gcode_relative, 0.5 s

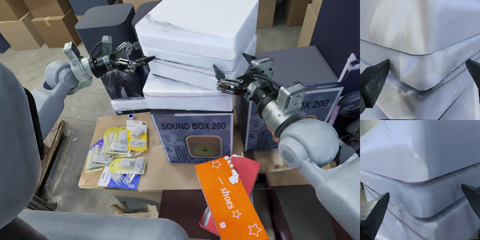R 524 -206 538, 88 48 5, 48 -88 0, 88. L 609 26 536, 31 -95 5, -95 -31 0, 88. Camera -4 -193 921, 63 19 -75, 11 -98 -16

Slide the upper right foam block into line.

T1 G91 G1 X5.0 Y-5.1 Z-2.5 A-0.1 B-0.2 C-0.7 S88.2
T2 G91 G1 X13.9 Y10.3 Z-2.1 A0.0 B0.0 C-0.6 S88.2
